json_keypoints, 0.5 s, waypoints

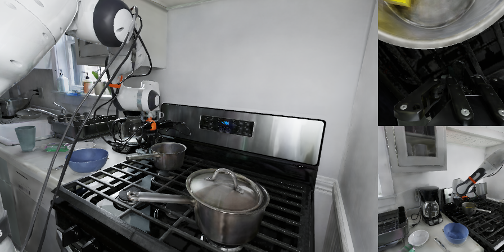R 648 143 48, 0 0 -100, -85 53 0, 22. Camera -65 -463 400, 85 47 -22, 49 -87 4
{"arm": {"points": [648.2, 143.8, 168.0, 665.5, 132.2, 48.0, 629.7, 154.8, 48.1]}}

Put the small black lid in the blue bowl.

{"arm": {"points": [644.1, 151.0, 209.9, 651.9, 145.3, 89.8, 634.9, 156.0, 89.9]}}
